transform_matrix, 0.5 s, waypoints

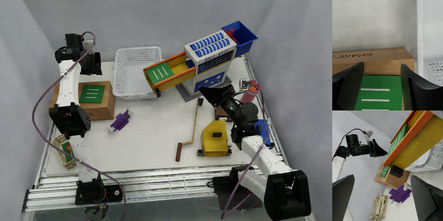R 324 -175 283, 85 50 17, 38 -36 -85, 83. L 545 326 192, 60 -8 -80, -10 -99 2, 54. Camera -141 10 932, 51 -3 -86, -7 -100 -1
right matrix: 0.368 0.380 0.849 0.324 -0.789 -0.355 0.501 -0.175 0.491 -0.854 0.169 0.283; gripper: 0.083
left matrix: 0.796 -0.099 0.597 0.545 -0.067 -0.995 -0.075 0.326 0.602 0.020 -0.798 0.192; gripper: 0.054

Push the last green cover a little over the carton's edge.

right matrix: 0.363 0.374 0.853 0.324 -0.786 -0.369 0.496 -0.175 0.501 -0.851 0.159 0.282; gripper: 0.084
left matrix: 0.824 -0.101 0.557 0.535 -0.082 -0.995 -0.058 0.339 0.560 0.002 -0.828 0.180; gripper: 0.055
